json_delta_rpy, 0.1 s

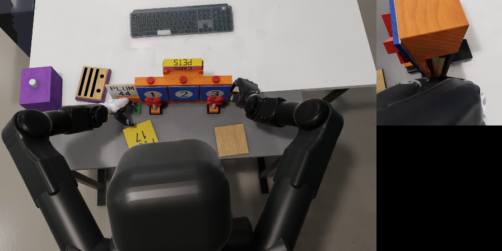R 525 -176 60, 15 59 -79, 97 -24 0, 0, tips -21 100 163, -22 127 170, -27 102 120, -46 104 116, -64 103 111. L 447 177 32, -28 -46 -84, 96 -8 -28, 54, tips -6 82 167, -6 152 177, 7 100 122, 26 105 118, 44 108 116. Camera 55 -34 1146, 31 1 -95, -2 -100 -2

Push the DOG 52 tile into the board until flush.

{"right": {"rotation": {"roll": 0.1, "pitch": 0.1, "yaw": 0.1}}, "left": {"position": {"x": 0.0, "y": -0.4, "z": 0.5}, "grip": 0.64}}
